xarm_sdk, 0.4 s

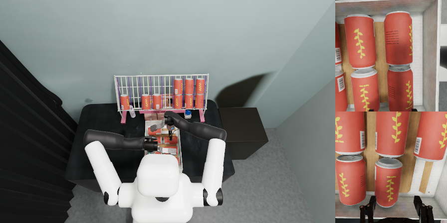R 463 -39 113, 4 -2 -100, 99 12 4, 72. L 287 83 112, 6 2 -100, -100 2 -6, 72. Camera -101 -23 1324, 54 0 -84, 1 -100 0
right.set_servo_cartesian([463.1, -38.7, 112.6, 177.8, 1.4, 97.1])
right.set_gripper_position(842)
left.set_servo_cartesian([287.2, 83.2, 112.5, -176.8, 1.2, -91.1])
left.set_gripper_position(841)

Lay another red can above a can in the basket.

right.set_servo_cartesian([452.8, -39.0, 101.9, 179.5, 0.4, 94.7])
right.set_gripper_position(850)
left.set_servo_cartesian([274.7, 75.1, 103.2, -179.0, 0.5, -88.2])
left.set_gripper_position(850)
